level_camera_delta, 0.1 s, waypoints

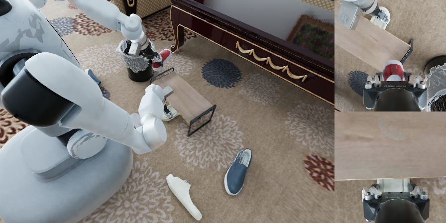R 13 984 669, 23 96 18, 58 2 -81, 78. L -49 720 845, 37 90 23, -88 25 40, 60. Camera 1003, 1 82 58, 100 -1 0

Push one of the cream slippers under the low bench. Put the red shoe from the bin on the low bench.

R501501499500500500460 L500500500500499500459
